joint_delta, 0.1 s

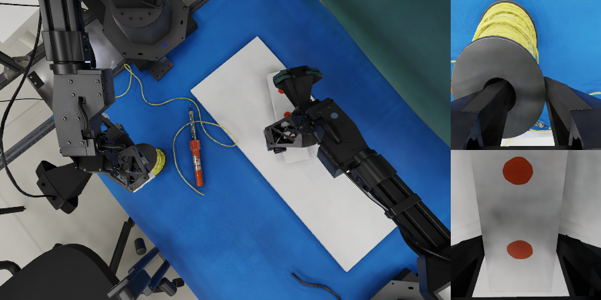R joints -10 34 -11 2 68 18, 81 12 46, -1 -5 -100, 88 -47 1, 54. L joints -39 2 22 0 64 51, -217 202 122, 2 4 -100, 2 100 4, 23. Camera -107 35 713, 7 9 -99, 77 -64 0

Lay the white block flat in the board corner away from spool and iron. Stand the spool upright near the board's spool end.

R481420568496495443459 L546426514502537480477
